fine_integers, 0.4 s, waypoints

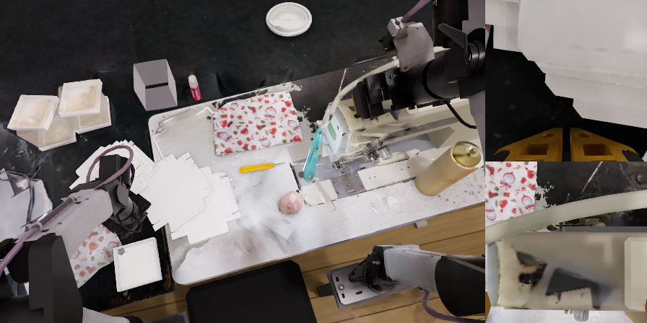R 278 -315 301, 47 0 -88, 1 -100 0, 94. L 282 257 -10, 10 13 -99, 65 -76 -3, 3. Camera 5 -2 780, 41 -5 -91, -25 -97 -5
27837,-31471,30112,30448,125,7644,9397,28176,25690,-1019,-28614,-10489,-2101,339

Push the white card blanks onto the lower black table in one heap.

27844,-31474,30130,30446,111,7659,9400,28940,25560,-1018,-28597,-10475,-2171,344
